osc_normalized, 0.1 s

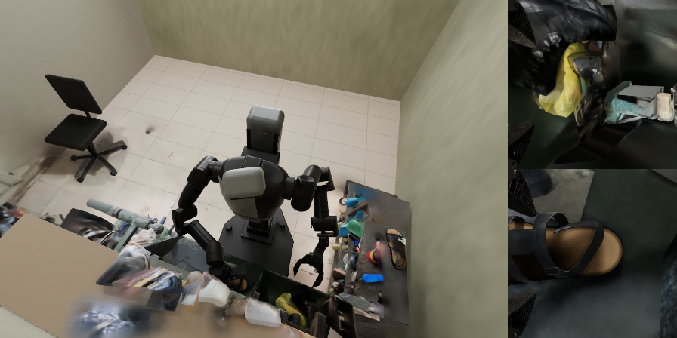R 363 -53 24, 7 10 -99, 91 40 10, 92. L 261 335 125, 76 -23 -60, -29 -96 1, 92. Camera 607 169 1533, -57 -16 -81, -26 96 0

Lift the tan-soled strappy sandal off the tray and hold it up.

[0.005, 0.001, -0.032, -0.006, 0.015, -0.002, -1.00, 0.000, 0.000, 0.000, 0.000, 0.000, 0.000, -1.00]
